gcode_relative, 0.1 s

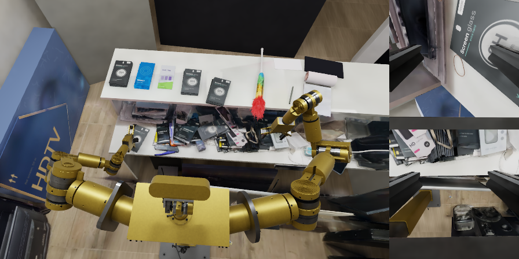R 431 -458 296, 6 0 -100, 1 -100 0, 91. L 536 388 46, 77 1 -64, -64 0 -77, 91. Camera -142 -37 1464, 45 1 -89, 7 -100 2

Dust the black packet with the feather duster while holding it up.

T1 G91 G1 X-0.1 Y-2.3 Z5.7 A-0.2 B-0.5 C-0.1 S90.9
T2 G91 G1 X-3.1 Y0.9 Z0.5 A-0.1 B0.0 C0.1 S91.0
